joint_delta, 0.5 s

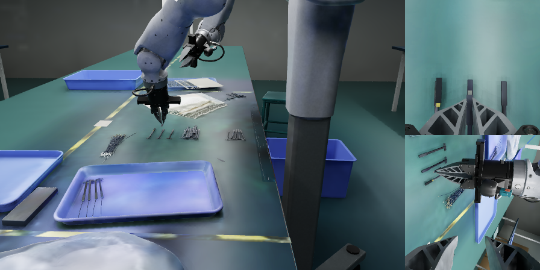R joints 35 -52 -113 -88 -23 -17 -76, 409 -288 213, 41 82 -41, -1 45 89, 22. L joints 0 -95 47 -55 -80 22 -34, 455 -105 36, 0 -34 -94, -100 -1 0, 4. Camera 221 1009 398, 8 -94 -34, -100 -8 -1

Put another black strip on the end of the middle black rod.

R500500500500500500500501 L516485502525502499497496
